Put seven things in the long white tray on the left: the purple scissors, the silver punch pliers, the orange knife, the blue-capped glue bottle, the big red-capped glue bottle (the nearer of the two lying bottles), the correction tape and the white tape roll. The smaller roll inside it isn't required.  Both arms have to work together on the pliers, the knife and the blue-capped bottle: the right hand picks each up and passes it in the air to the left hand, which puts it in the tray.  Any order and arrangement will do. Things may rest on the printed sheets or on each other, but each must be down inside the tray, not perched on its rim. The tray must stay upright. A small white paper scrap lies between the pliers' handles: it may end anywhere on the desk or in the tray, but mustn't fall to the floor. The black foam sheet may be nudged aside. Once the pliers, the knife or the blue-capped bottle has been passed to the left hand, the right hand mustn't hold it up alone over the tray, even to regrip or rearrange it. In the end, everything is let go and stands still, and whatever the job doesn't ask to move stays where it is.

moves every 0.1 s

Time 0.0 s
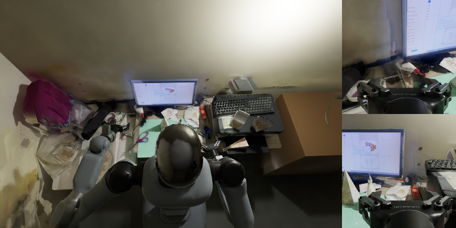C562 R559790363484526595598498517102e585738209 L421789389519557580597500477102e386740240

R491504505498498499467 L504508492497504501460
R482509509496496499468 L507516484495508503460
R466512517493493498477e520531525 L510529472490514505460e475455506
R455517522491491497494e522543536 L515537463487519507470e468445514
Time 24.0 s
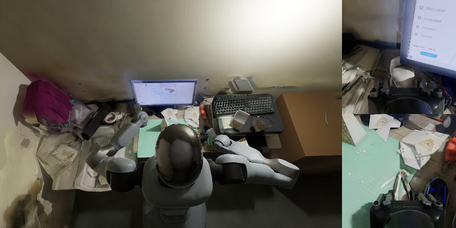C562 R553833378467580550583499555039e641739287 L436828431479574564595500532051e398764309

R481457497502493500490 L479486501
R466444499503487501490 L470492501
R448445496503479502490e499497524 L465486496
R439451495504475501490e498490547 L471477492e474474492
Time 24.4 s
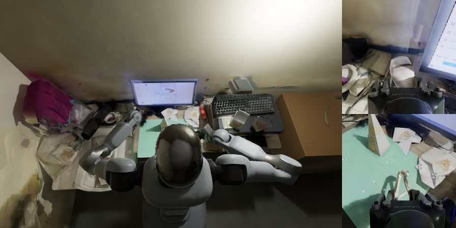C562 R538816375458581541569499572039e642735294 L425824430479574563595500532051e390757305

R433458493503474501490 L477459482e468467485
R432460493503473501490 L480448472
R429467493503472501490 L481454459501506500490
R426473494503472500490e463472589 L478465451501510500490
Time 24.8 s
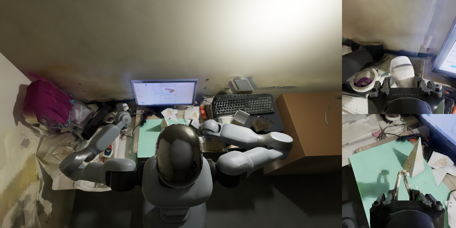C562 R511804371444580523539500592039e636728323 L413807416482574564596499528051e376737294

R427483496503475500490e452480582 L469481445501515501490
R428490497503477501490 L468491445501519500490
R427495495502477501490 L461498442499520502490
R427495496502478501490 L460500441498519502490
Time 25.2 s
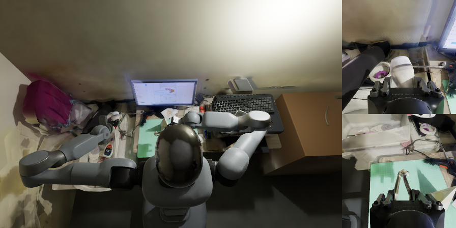C562 R482802368440580504506499600039e615724351 L399803395500573569600498502050e366687283

R436495498502482501490e437484546 L458503439498519501490
R445496499501485501490e442479536 L455502440499518501490
R463497500502489501490 L452508442499517502490
R474497502502492501490 L452513445499517502490
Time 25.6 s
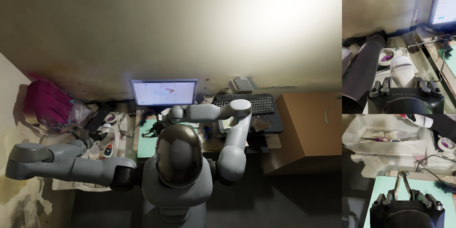C562 R463802367440580493487499599039e595719365 L384804371519573565596498474050e372666285

R487497501501496501490e483480510 L458535460499511502490
R493495502e489476508 L463553475500506502490
R499497503 L480564488500503499490
R498496501 L479564496
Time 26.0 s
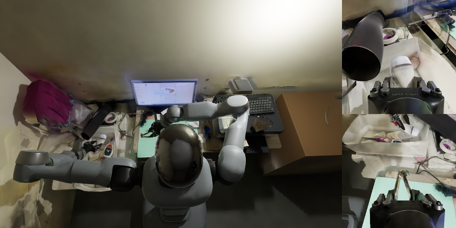C562 R462802367440580492485499599039e591713367 L373826361525574563594498465050e367682285

R497495500e494482504 L486552502
R496495500e492478505 L488542501
R499498500 L492527502
L496519502
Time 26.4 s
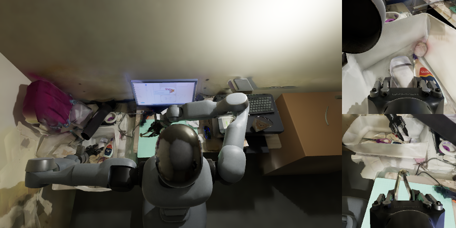C562 R461801367440579492484498599039e590709368 L370842361525574563594499465050e365699283

Re495487502 L497507504
Re495486502 L499502503
hold
hold
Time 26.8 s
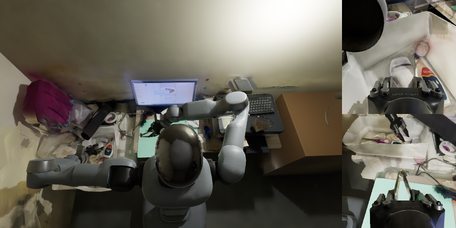C562 R461801367440579492484498599039e589706369 L369843362524574563594499465050e365701282

hold
hold
L500500501500500500516
L500498500500500500516
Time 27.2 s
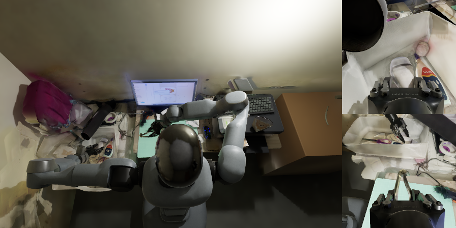C562 R461801367439579492484498599039e589706369 L369843362524574563594499465056e365701282

L500491500500500500513
L500485501
L502469502500501501500
L506457500500503500500
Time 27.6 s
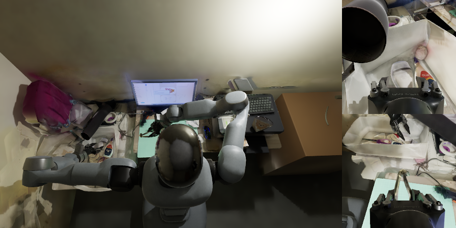C562 R461801367439579492484498599039e589706369 L369834362524574563593500464064e366692284

L510442501500505500500
L515437500500507500500
L525436503500510500500
L533441502499513500500
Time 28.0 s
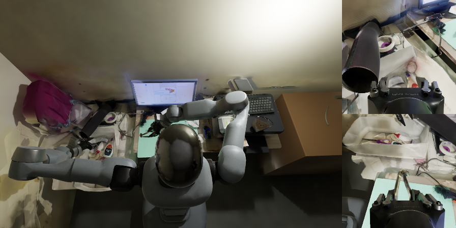C562 R461801367439579492484498599039e589706369 L375810362530575559589501454064e371669286

L549455503499518500500
L560467505499522501500e515470508
L570479505498524501500e511481510
L571484505498525501500
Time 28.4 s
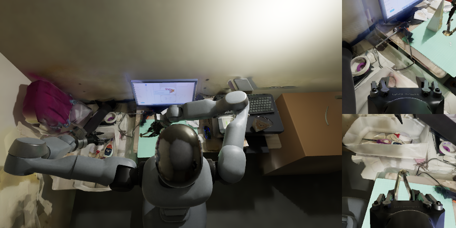C562 R461801367439579492484498599039e589706369 L398798362545577545570502428064e377658288

L572486504499525500500
L570486504499525501500
L569486504498525501500
L569486504498525501500
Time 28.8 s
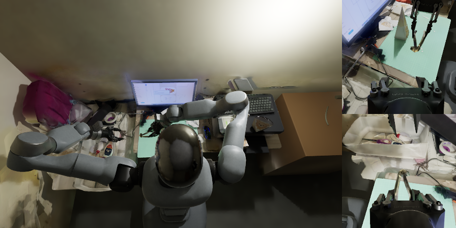C562 R461801367439579492484498599039e589706369 L425793363555580525540501409064e377657292

L559488504499521501500
L551490502499518500500
L535493501499513500500
L524495501500508500500
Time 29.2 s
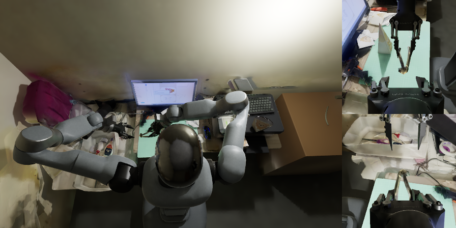C562 R461801367439579492484498599039e589706369 L442789364558580512519500402064e377660298

L511498499500504500500
L505499498
L501500498
hold
hold
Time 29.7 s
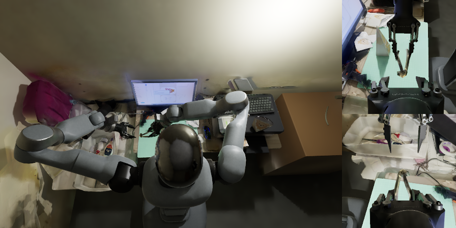C562 R461801367439579492484498599039e589706369 L444789363559580510517500402064e377661300

L508510500500500500488
L515520502499500500488
L521527501499500500491
L522530503
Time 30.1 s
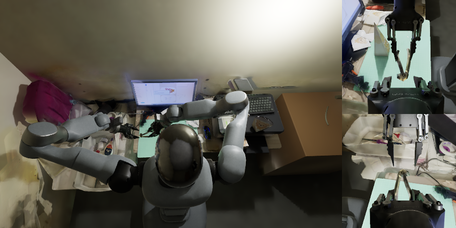C562 R461801367439579492484498599039e589706369 L449797364558581510518500402053e376666305

L518523501
L512515500e498514511
L505507502e498508504
L502502501
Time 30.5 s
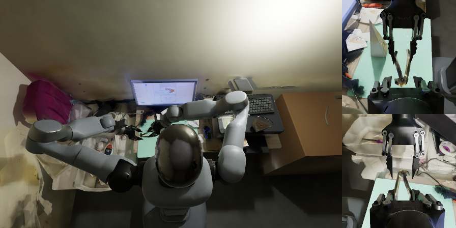C562 R461801367439579492484498599039e589706369 L454803364558581510517500401053e376671310

hold
hold
hold
L500500501500499500465
L500500501500499499465
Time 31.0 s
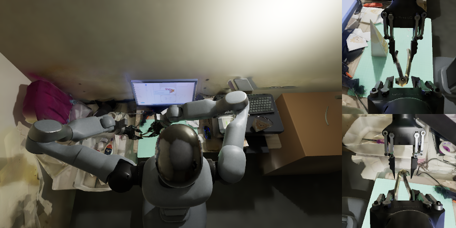C562 R461801367439579492484498599039e589706369 L453803364558581510518500402038e375671310

L501499500500499499476
L501499500500500500486
L501500500500500500486
L501500500500500500486
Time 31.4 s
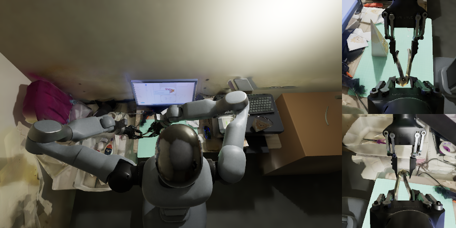C562 R461801367439579492484498599039e589706369 L453803365558581510518500402033e375671310

hold
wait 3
R501499501500500500529
R502498501500500500529
R506493501500500500523
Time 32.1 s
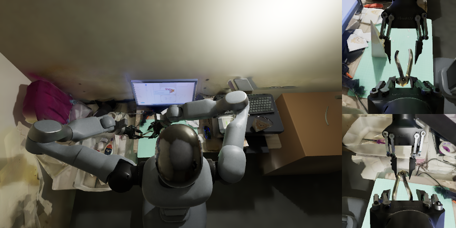C562 R461801367439579492484498599064e590704368 L454803365558580511518500402033e375671309

R509488502500500500507e505479499
R520476504500501500500e516468495 L489501494500496500490
R530467506 L480502488500491500490
R543474507501512499500 L466504476500485500490
